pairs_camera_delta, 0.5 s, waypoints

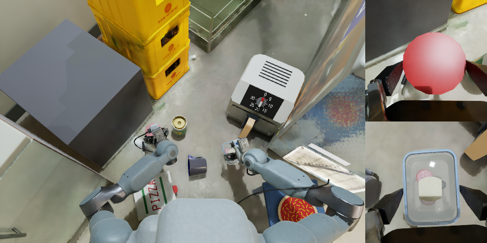R 272 170 1372, -13 2 99, 94 -31 13, 91. L -157 57 1377, -30 -25 92, 90 -40 19, 92. Camera 1449, -1 -37 -93

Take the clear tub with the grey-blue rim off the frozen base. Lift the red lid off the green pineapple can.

R: position x=-18 y=-15 z=+49 rotation rx=-0.2 ry=+4.3 rz=+9.8 grip=-11 | L: position x=+0 y=+0 z=+0 rotation rx=+0.0 ry=+0.1 rz=+0.0 grip=-10
